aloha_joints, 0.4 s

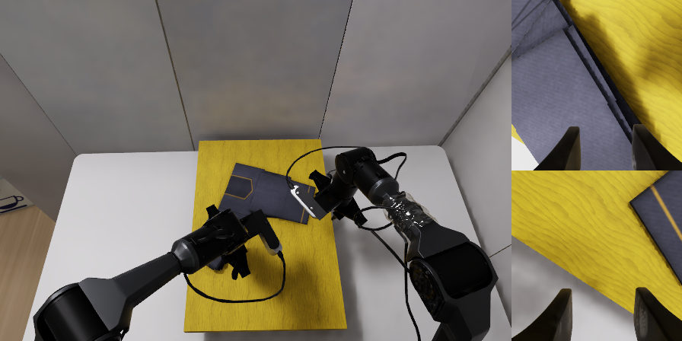R joints 19 110 -86 0 67 -109, 365 -175 140, 3 5 -100, 79 61 5, 33. L joints -48 102 -73 17 59 6, 284 71 152, 27 6 -96, -84 -46 -27, 29. Camera -12 15 941, 53 -1 -85, -2 -100 0
[-0.839, 1.775, -1.271, 0.296, 1.022, 0.099, 0.29, 0.330, 1.917, -1.500, 0.008, 1.175, -1.906, 0.33]

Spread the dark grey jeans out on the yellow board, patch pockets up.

[-0.935, 1.828, -1.304, 0.437, 1.045, -0.249, 0.30, 0.338, 2.033, -1.672, 0.033, 1.172, -1.878, 0.41]
